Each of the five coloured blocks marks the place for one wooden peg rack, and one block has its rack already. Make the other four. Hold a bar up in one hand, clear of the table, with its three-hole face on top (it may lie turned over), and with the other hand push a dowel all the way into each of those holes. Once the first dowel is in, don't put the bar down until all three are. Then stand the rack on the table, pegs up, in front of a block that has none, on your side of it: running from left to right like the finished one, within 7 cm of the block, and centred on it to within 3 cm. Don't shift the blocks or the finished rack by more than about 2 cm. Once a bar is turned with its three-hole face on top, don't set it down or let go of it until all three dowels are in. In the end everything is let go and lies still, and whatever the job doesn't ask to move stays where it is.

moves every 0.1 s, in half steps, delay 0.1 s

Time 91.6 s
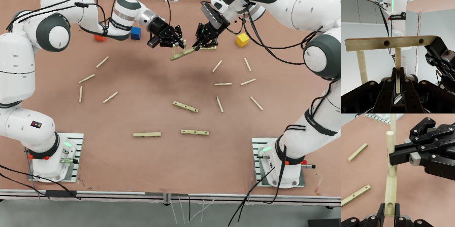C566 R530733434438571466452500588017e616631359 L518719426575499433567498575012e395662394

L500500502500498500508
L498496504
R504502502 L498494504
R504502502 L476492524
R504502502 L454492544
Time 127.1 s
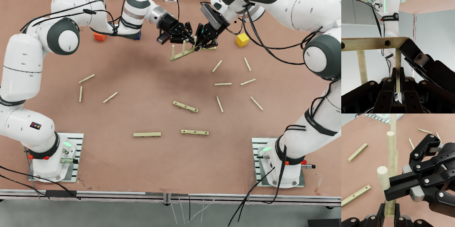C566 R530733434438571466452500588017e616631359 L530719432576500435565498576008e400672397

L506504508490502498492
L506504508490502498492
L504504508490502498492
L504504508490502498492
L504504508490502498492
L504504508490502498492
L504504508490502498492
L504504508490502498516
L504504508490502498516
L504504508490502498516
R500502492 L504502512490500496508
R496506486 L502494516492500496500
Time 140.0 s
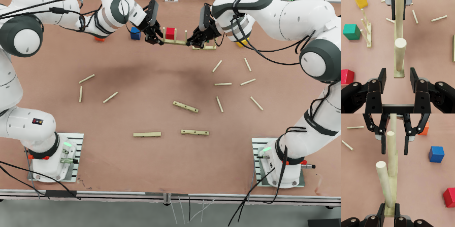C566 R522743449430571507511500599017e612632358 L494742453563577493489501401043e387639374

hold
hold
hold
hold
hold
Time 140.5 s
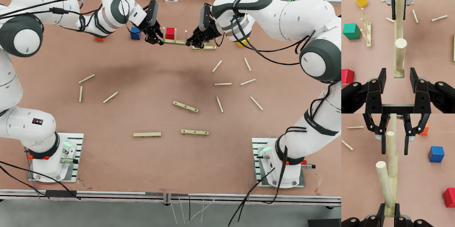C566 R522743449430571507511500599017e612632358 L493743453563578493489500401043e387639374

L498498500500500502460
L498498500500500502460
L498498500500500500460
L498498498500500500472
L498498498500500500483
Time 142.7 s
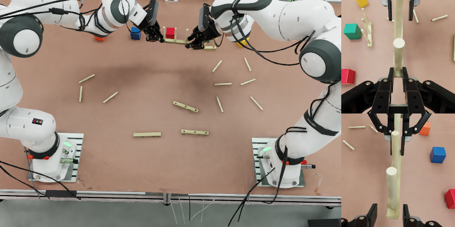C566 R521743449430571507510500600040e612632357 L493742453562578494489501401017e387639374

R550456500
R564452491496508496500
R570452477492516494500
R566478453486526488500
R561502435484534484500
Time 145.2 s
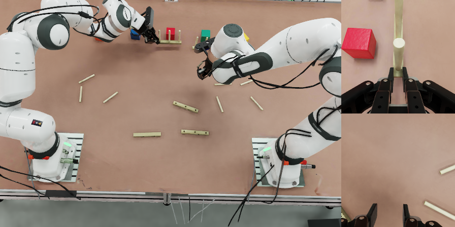C566 R546764414488599508588507546040e617626343 L487780482562578497499497400017e391668399

R565538425486532484500 L508544528508502500490
R567536425490526486500 L506534524508502500490
R561526437494518490500 L506526522508502500490
R561518443498512494500 L504522522506504500490
R556508451500506496500 L504522522506504500490
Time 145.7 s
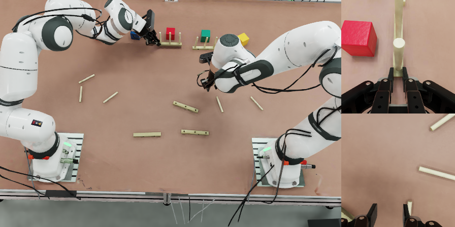C566 R554773403499600500596501530040e617626343 L487785483562578497499497400017e392672401

R552500457 L502524520506504500490
R546496462 L502524518506502500490
R538492468506504504500 L502524518506502500490
R532492472506504504500 L502522518506502500490
R528492474506504504500 L504522518506502500490
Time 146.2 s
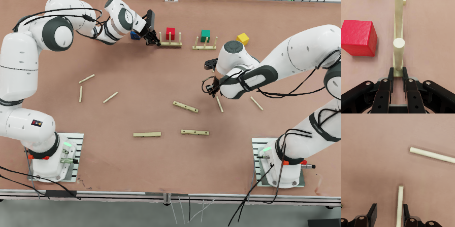C566 R560775397502600498596499529040e619626341 L487786483562578498499498400017e392673401

R526492476506502504500 L504522518506502500490
R524494478504502504500 L504522518506502500490
R524494478504502504500 L502522520506502500490
R520492482504502504500 L502522520506502500490
R516490486504502504500 L502520518
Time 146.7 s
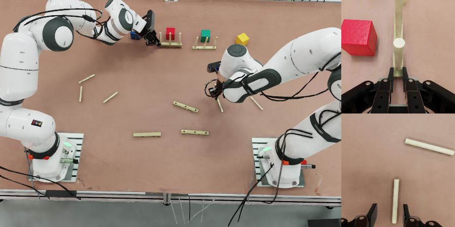C566 R564776394502600498596499528040e620625338 L487786483562578498499498400017e392673401

R512488488504502504500 L504516516
R510488490504502506500 L504512514
R510488490504502506500 L504510512
R510488490504502506500 L504506508
R510488490504502504500 L504506508
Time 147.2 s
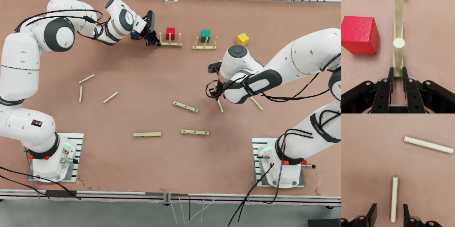C566 R564776393502600498596499528040e621625338 L487788485562578498499499400017e392675402

R510488492504502504500 L504504506
R510488492504502504500 L504504506
R510488492504502504500 L504506506
R510488492504502504500 L502506506
R510488492504502504500 L502506506
R508490492504502504500 L502506506
R508492494 L502506506
R504494496 L502506506
L504504506
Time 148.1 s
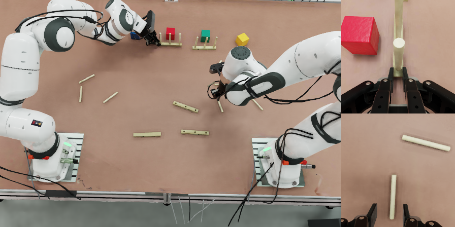C566 R566775392501600500596499528040e622624335 L487788485562579499498500400017e392675402

L504502504
L504500502
hold
hold
hold
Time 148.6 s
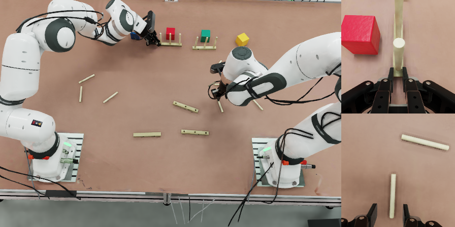C566 R566774392500600501596500527040e623624334 L488789485562579499498500400017e393676402

hold
hold
hold
hold
hold
L498502500
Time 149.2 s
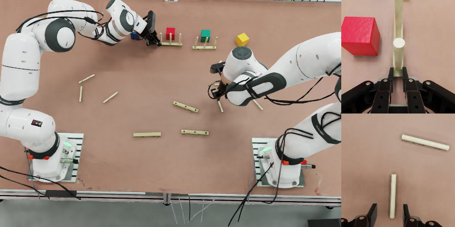C566 R566774392500600501596500527040e623624334 L488789485562578499498500400017e393676402

L498504500
L498504500
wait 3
L500504498
L500508498
L500506498
L500506498
L500506498
L500506498
L500506498
L500506498
L500506498
L500506500
L500506500
L500506500
L500506498
L500506498
L500506498
L500506498
L500506498
L500506498
L500506498
L500506498
R502524498500504500500 L500502498500500500519
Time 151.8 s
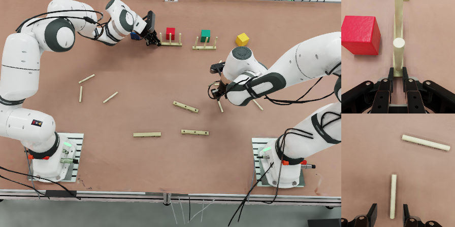C566 R566775392500600501596500528040e622624335 L488789486563578499498500400017e392677402

R504548494500506500500 L500498498500500500519
R506564492500508500500 L500498498500500500519
R508574488498508498500 L498496500500500500512
R510568488500506498500 L496494502
R508556490 L494492502
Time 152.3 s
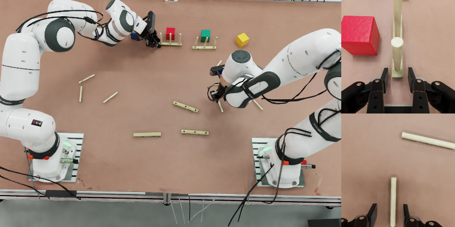C566 R566782392499600500597501525040e618626341 L488789485563578499498500400036e392677402

R506540494 L476468500
R506526496 L458444500
R504514498 L460444498
R504506500 L460420482
R504504502 L464402462
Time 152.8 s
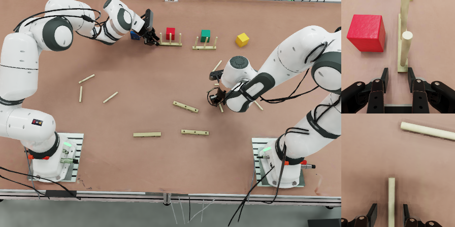C566 R566789391499600499597501524040e614628348 L485787488563577501499501400035e390675402

R504504502 L467388446
R504506502 L461378436494500504500
R504506502 L455378430490496504500
R506506502 L455390430488492504500
R506506502 L449394427482480502500
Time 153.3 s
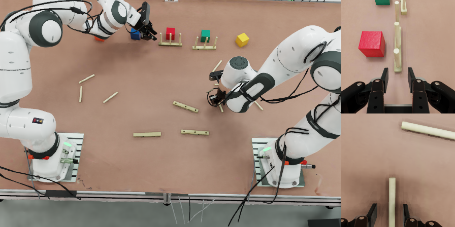C566 R566789391499600500597501524040e614628349 L483774485563577501498503400035e386665398

R506506502 L445398425478472500500
R506506502 L439404425472462500500
R504506502 L433410425470456502500
R504504502 L429416427466452502500
R504502502 L429418429466448502500
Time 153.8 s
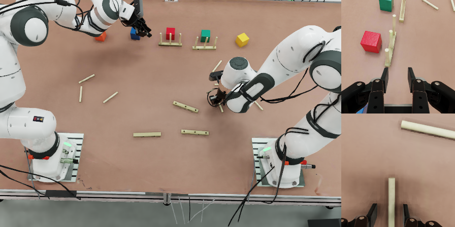C566 R566790391499600500597501524040e613629349 L475758477563577503515492401035e382649388

R504502502 L429422431466446502500
R504502502 L429422433466446502500
R506502502 L427424435466444500500
R506502502 L427424437466444500500
R506502502 L425424435466444500500
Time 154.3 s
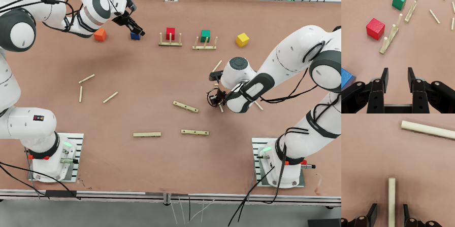C566 R566790391499600500597501524040e613629349 L467748470561579507543475413035e380638375

R506502502 L425422435466444500500
R504502502 L427420435466444498505
R504502500 L427420435468444498505
L429420435468444498505
L429420433468444496500
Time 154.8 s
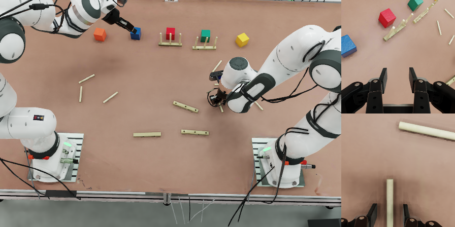C566 R566790391499600500597501524040e613629350 L457739464558581511567461436040e379630360

L431420433468442496500
L429422435468442496500
L429422435468442496500
L429424435468444498500
L429424433468444498500
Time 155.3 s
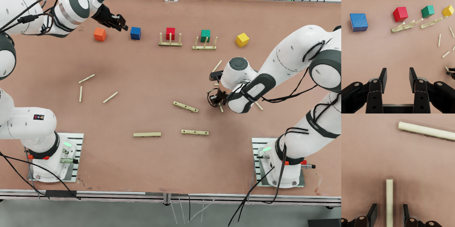C566 R566790391500600501597500524040e613629350 L448728457554583514582452468040e379625345

L427426433468444500500
L429430437470448500500
L435436441474452500500
L443444445478458500500
L454458454484470500500
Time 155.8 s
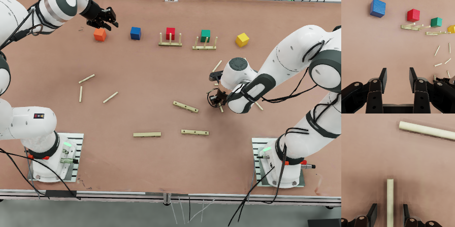C566 R566790391500600501597500524040e613629350 L439719451550585515586449501040e379624331

L460464458486474500500
L464468462488476498500
L464468464488478498500
L466466464488478498500
L466466464488480500500
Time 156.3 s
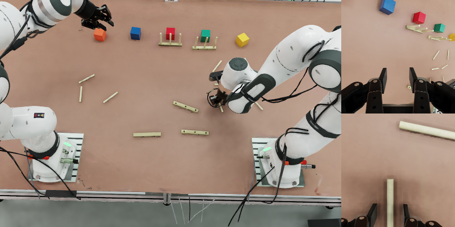C566 R566790391500600501597500524040e613629350 L435716449549586516585449514040e379624326

L468466464490480500500
L468464462490480500500
L472468466492482498500
L474472468494486498500
L478476470496490500500
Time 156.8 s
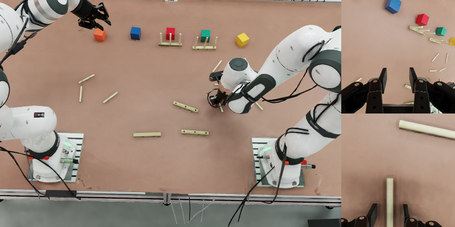C566 R566791391500600501597500524040e613629350 L433713447547587515584450523040e380624323

L480480470496492500500
L482480472496492500500
L482480472496492498500
L482480472496492498500
L482480472496492498500
L482478472496492498500
L482478474496492498500
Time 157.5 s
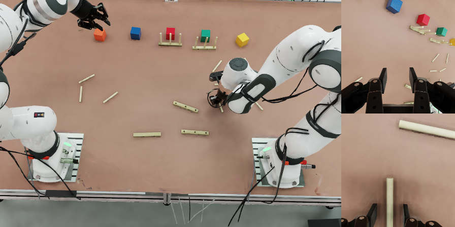C566 R566791391500600501597500524040e613629350 L432713446547587515584451524040e380624322

L484478478498492498500
L488480480500494500500
L492480482500494500500
L492482482
L492482482
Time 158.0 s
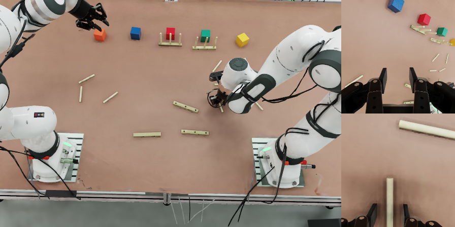C566 R566791391500600501597500524040e613629350 L431713445547587515583451525040e380624320

L492482482
L492482482
L492482482
L492484484
L494488488
L496494494
hold
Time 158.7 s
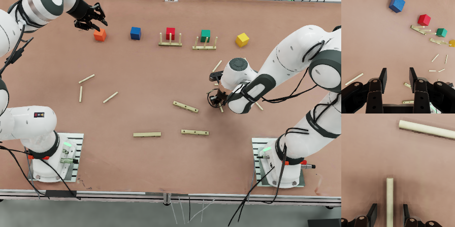C566 R566791391500600501597500524040e613629350 L430710443547587516583451527040e380625317

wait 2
L504500502
L504500502
L506500502
L506500502
L506500502
L506500502
L506500502
R500502500 L506500502
R500504500 L506500502
R500506500 L506500502
R500506500 L504500502
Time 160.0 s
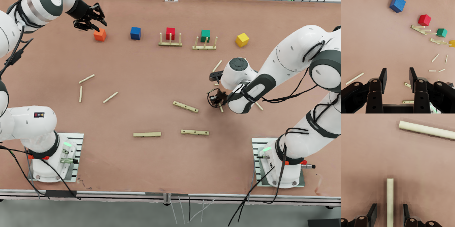C566 R566790391500600501597500524040e613629350 L430710443546587516583451527040e380625316

R500506500 L502500504
R500506500 L502500504
R500504500 L502500504
R500504500 L502500504
R500504498 L502500504
R500504498 L502500504
R500504500 L500500504
R500504500 L502500504
R498504500 L502500504
R498504500
R498504500
R498504500
R498504500 L502500504
R498504500
R498504500
R500504500
R500504500
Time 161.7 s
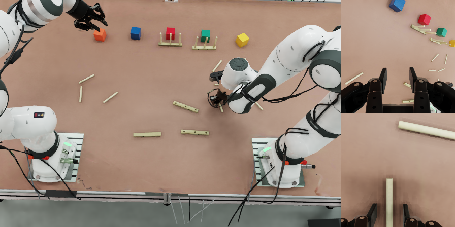C566 R567790391500600501597500524040e613629350 L430710443547587516583451528040e380625317

R500504500
R498504500
R498504500
R498500500
R498496500
R498496500
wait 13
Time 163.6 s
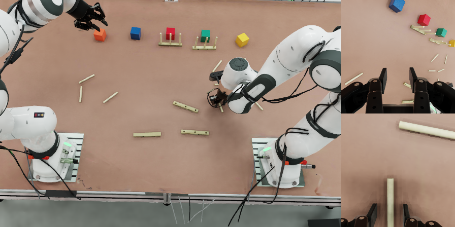C566 R566790391499600501597500523040e613629349 L430710443547587516582451528040e380625317

hold
hold
hold
hold
R502502500500500500460
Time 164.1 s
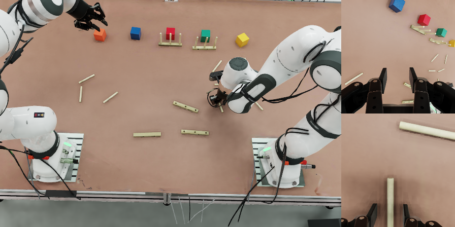C566 R566790391500600501597500524040e614629349 L430710443547587516582451528040e380625317

R502502500500500500460
R502502500500500500462
R502502500500500500477
R502502500500500500492
R502502500500500500493
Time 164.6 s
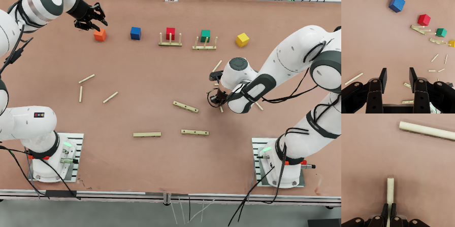C566 R566790391500600501597500524008e614628348 L430710443547587516582451528040e380625317

R502502500500500500493
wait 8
R498454498
R498406498
R472384502
R446372505
R422402505
R406438501
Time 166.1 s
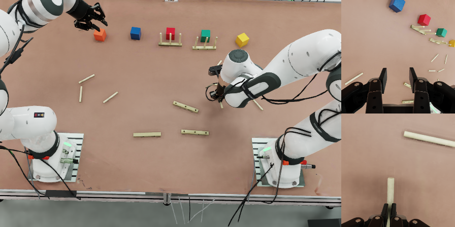C566 R563777392500600500597500525008e619625338 L430710443547587516582451528040e380625317

R394472497498506502493
R418494495496506500493
R414504499496508500493
R406510501496508498493
R394510505496506498493
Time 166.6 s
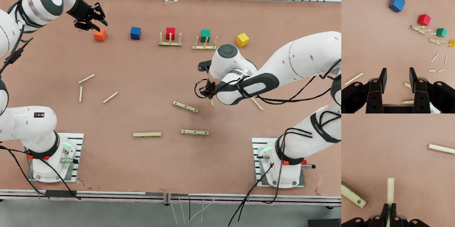C566 R549770391499600502597501525008e619625336 L430710443547587516582451528040e380625317

R406510505498504498493
R402510507
R400512507
R392510507498506496493
R406510505498506498493
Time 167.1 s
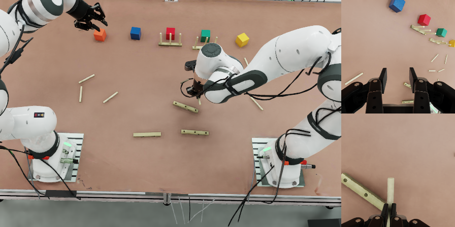C566 R534770391499600501597501524008e612628343 L430710443547587516582451528040e380625317

R404510507498506498493
R402512509
R394510509500506496493
R406512507
R402512507
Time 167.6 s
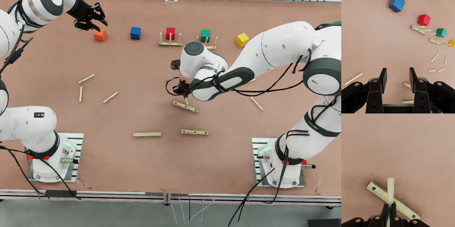C566 R519769392498600500597501523008e605631349 L430710443547587516582451528040e380625317

R400514509
R392514509
R408514509
R404516509502506498493
R402516511502506496493
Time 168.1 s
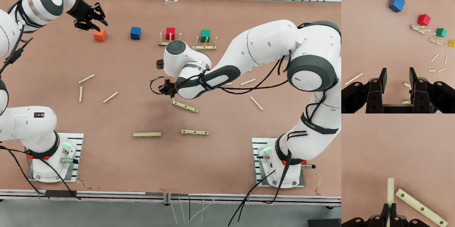C566 R503769391498600499597502523008e597637355 L430710443547587516582451527040e380625317

R394516513502506496493
R408516513502506496493
R404518515502506496493
R402520517504506496493
R394520517504506496493
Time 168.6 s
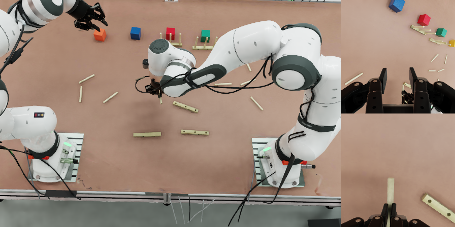C566 R488768391498600498598502522008e589643359 L430710443547587516582451527040e380625317

R410520515504506496493
R406526515504506496493
R402530517504506496493
R404532517506506496493
R410552515506506496493
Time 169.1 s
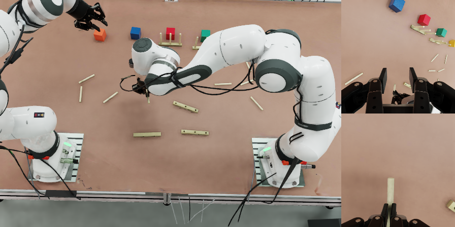C566 R473768392498600498598502521008e580652361 L430710443547587516582451527040e380625317

R422570515506506496493
R444568513506506496493
R462572514506506496493
R478568514506504496493
R484564514506504496493
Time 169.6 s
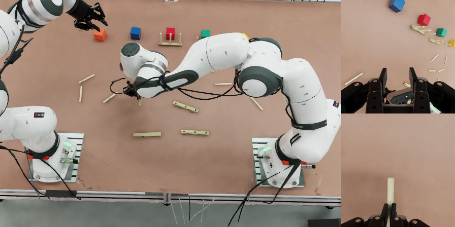C566 R464777392499600497598502521008e571663363 L430710443547587516582451527040e380625317

R486556512506504498493
R486552512508504498493
R484546510508504500493
R484542510508504500493
R482538510508504500493
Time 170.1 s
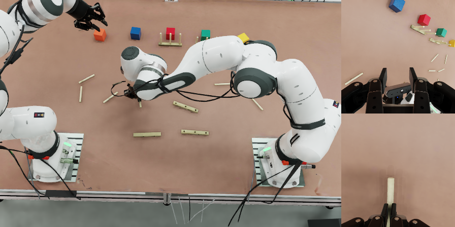C566 R464783392500600497598500520008e569667364 L430710443547587516582451527040e380625317

R484536510508504500493
R484536510508504500493
R484536510508504500493
R484536510508504500493
R484532510508504500493
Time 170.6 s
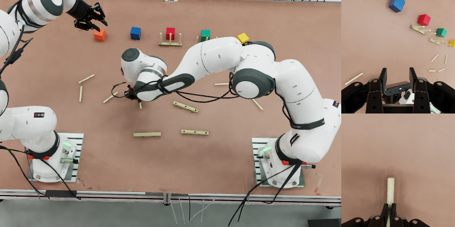C566 R464786392500600496598500520008e569669364 L430710443547587516582451527040e380625317

R484528510508504500493
R484524510510504500493
R484522510510504500493
R486520506508502500493
R488516504
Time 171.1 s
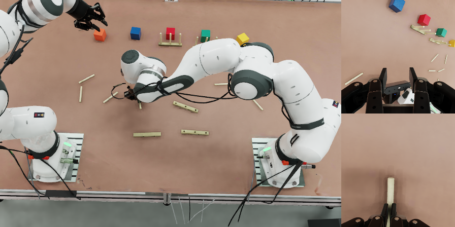C566 R463788393500600498598500520008e568670364 L430710443547587516582451527040e380625317

R490514506
R490512508
R492514508
R492512504
R494512502
